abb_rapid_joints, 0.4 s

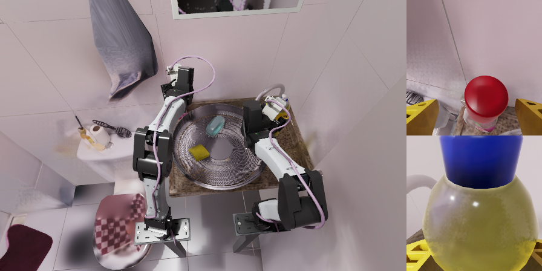R joints 8 73 45 3 60 23, 346 -287 248, 57 -80 -22, -82 -58 0, 54. L joints -17 110 93 -19 -28 -17, 541 108 230, 82 24 -52, 27 -96 -3, 74. Camera -171 36 930, 54 -3 -84, -8 -100 -1
T_ROB_R: MoveAbsJ [7.5,73.4,44.6,3.1,59.9,22.8], vmax, fine, tool0;
T_ROB_R: g_MoveTo 53.5;
T_ROB_L: MoveAbsJ [-16.7,110.4,93.1,-18.9,-27.7,-17.0], vmax, fine, tool0;
T_ROB_L: g_MoveTo 74.0;

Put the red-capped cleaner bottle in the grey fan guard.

T_ROB_R: MoveAbsJ [17.7,71.6,41.5,0.8,61.1,25.3], vmax, fine, tool0;
T_ROB_R: g_MoveTo 46.9;
T_ROB_L: MoveAbsJ [-16.2,112.7,93.7,-15.9,-25.8,-15.8], vmax, fine, tool0;
T_ROB_L: g_MoveTo 58.1;
